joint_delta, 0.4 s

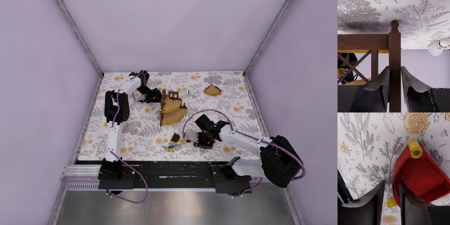R joints 38 75 36 -41 -12 -46, 151 -177 21, 1 26 -97, 100 -8 -1, 24. L joints -13 139 118 -68 40 -93, 431 65 80, -14 -63 -77, 98 -20 -1, 18. Camera -121 10 858, 51 2 -86, 1 -100 -2

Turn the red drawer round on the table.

R500501500501500501476 L500500500500500500482
